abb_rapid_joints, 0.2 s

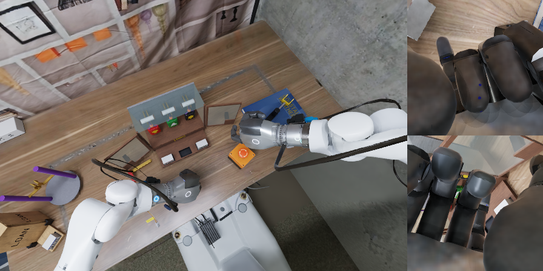R joints -56 -66 6 -131 -82 55 14, 494 -223 210, 71 -29 -64, -38 -92 -1, 51, tips -55 -129 241, -53 -193 241, -11 -127 172, 11 -127 167, 23 -134 139. L joints 7 45 62 -101 114 -57 38, 442 30 67, 58 -21 -79, -34 -94 0, 41, tips -75 139 221, -75 192 222, -32 148 128, -13 151 125, 2 166 111. Camera 351 12 776, 29 -16 -94, -47 -88 0
T_ROB_R: MoveAbsJ [-55.6,-66.2,5.8,-131.1,-82.1,54.7,14.0], vmax, fine, tool0;
T_ROB_R: g_MoveTo 51.0;
T_ROB_R: Set_thumb [-55.1,-128.7,240.7];
T_ROB_R: Set_index [-52.8,-192.7,240.7];
T_ROB_R: Set_middle [-10.8,-127.3,172.5];
T_ROB_R: Set_ring [10.7,-126.8,166.8];
T_ROB_R: Set_little [22.9,-134.0,139.4];
T_ROB_L: MoveAbsJ [6.6,44.9,62.0,-101.2,114.3,-57.2,38.1], vmax, fine, tool0;
T_ROB_L: g_MoveTo 41.0;
T_ROB_L: Set_thumb [-75.3,139.1,220.6];
T_ROB_L: Set_index [-74.7,191.8,221.6];
T_ROB_L: Set_middle [-32.2,148.3,127.6];
T_ROB_L: Set_ring [-12.9,150.6,125.2];
T_ROB_L: Set_little [1.7,166.1,111.4];

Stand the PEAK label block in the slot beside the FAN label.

T_ROB_R: MoveAbsJ [-52.5,-64.0,-2.4,-131.1,-89.2,53.0,10.8], vmax, fine, tool0;
T_ROB_R: g_MoveTo 54.3;
T_ROB_L: MoveAbsJ [8.2,48.7,57.3,-105.8,107.4,-59.5,31.2], vmax, fine, tool0;
T_ROB_L: g_MoveTo 44.1;
T_ROB_L: Set_thumb [-75.3,139.2,220.6];
T_ROB_L: Set_little [1.7,166.0,111.4];
